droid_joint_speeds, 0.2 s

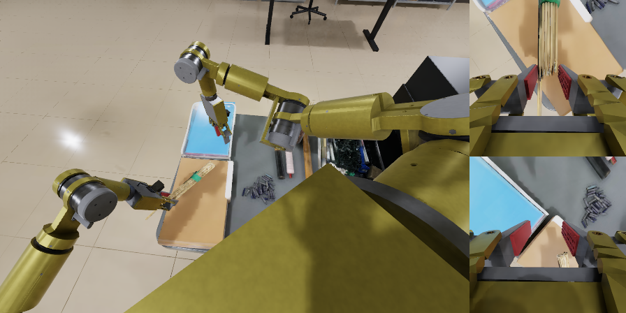R joints -40 92 -132 63 29 -112 -52, 532 -320 184, -11 -11 -99, -99 -1 11, 50. L joints -116 -104 150 -88 -21 88 8, 427 -23 144, 10 -40 -91, -97 -26 1, 33. Torso joints 295. Base. Head -35 54. Camera 51 -38 824, 47 -34 -81, -58 -81 0

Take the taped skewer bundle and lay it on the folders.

[0.00, 0.00, -0.01, 0.00, 0.01, 0.00, 0.00, 0.39, 0.00, 0.00, 0.00, 0.00, 0.00, 0.00, 0.00, 1.00, 0.000, 0.001, -0.001, -0.01, 0.00, 0.00]
